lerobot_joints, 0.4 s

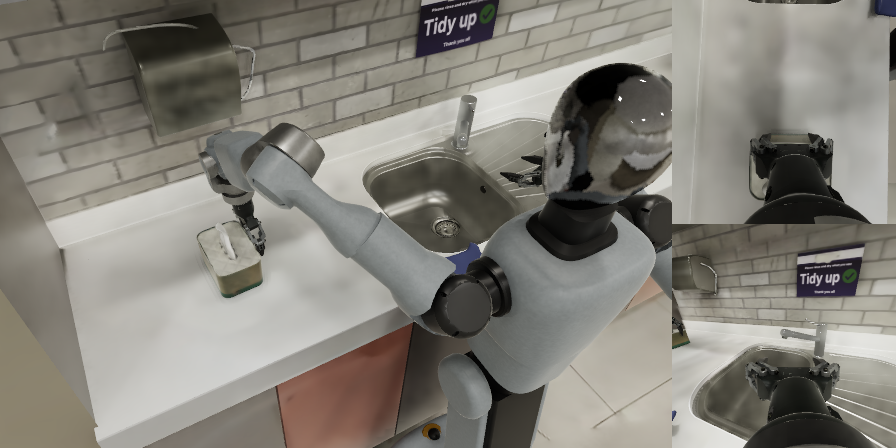R joints -105 58 70 133 42 -32 -23, 422 -339 141, 92 27 -28, 27 -96 -1, 102. L joints 116 56 -37 -73 -63 -2 60, 534 385 69, 1 -11 -99, -100 -5 0, 87. Camera -363 627 1056, 62 -33 -71, -46 -89 1
{"right_j1.pos": -105.1, "right_j2.pos": 57.8, "right_j3.pos": 69.7, "right_j4.pos": 132.6, "right_j5.pos": 41.6, "right_j6.pos": -32.4, "right_j7.pos": -22.7, "right_grip.pos": 100, "left_j1.pos": 116.2, "left_j2.pos": 56.3, "left_j3.pos": -36.5, "left_j4.pos": -72.9, "left_j5.pos": -63.1, "left_j6.pos": -2.1, "left_j7.pos": 60.3, "left_grip.pos": 85}

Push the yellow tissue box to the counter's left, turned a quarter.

{"right_j1.pos": -105.1, "right_j2.pos": 57.8, "right_j3.pos": 69.7, "right_j4.pos": 132.6, "right_j5.pos": 41.6, "right_j6.pos": -32.4, "right_j7.pos": -22.7, "right_grip.pos": 100, "left_j1.pos": 116.5, "left_j2.pos": 56.1, "left_j3.pos": -35.8, "left_j4.pos": -71.6, "left_j5.pos": -63.6, "left_j6.pos": -0.6, "left_j7.pos": 60.7, "left_grip.pos": 85}
